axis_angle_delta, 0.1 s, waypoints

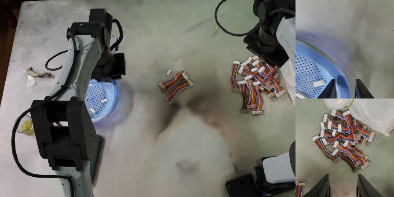R 276 -320 193, 10 -22 -97, -90 -44 0, 31. L 417 67 65, 0 -3 -100, -23 -97 2, 23. Camera 2 -2 864, 37 -1 -93, -30 -95 -11

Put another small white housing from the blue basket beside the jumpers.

right position: 0.0 0.0 0.0; rotation: 0.60 0.42 -0.68 0.6; gripper: 3.2
left position: -0.2 5.5 1.0; rotation: 0.01 0.02 1.00 15.0; gripper: 2.4
